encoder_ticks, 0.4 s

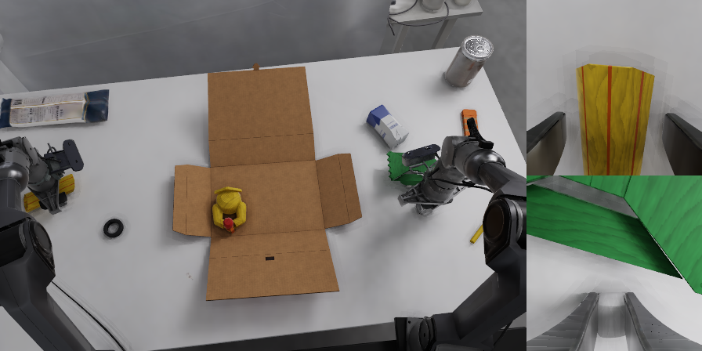R joints 1 108 -57 -5 50 -20, 284 -383 13, -8 -1 -100, 14 -99 0, 17. L joints 20 125 -94 4 54 86, 433 473 24, 12 14 -98, -92 -35 -17, 65. Camera -2 3 875, 43 -3 -90, -12 -99 -3
2059,3273,1400,1992,2619,1825,17,2276,3471,977,2096,2661,3030,65

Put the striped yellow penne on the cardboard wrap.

2059,3273,1400,1992,2619,1825,16,2276,3471,980,2094,2658,3033,7
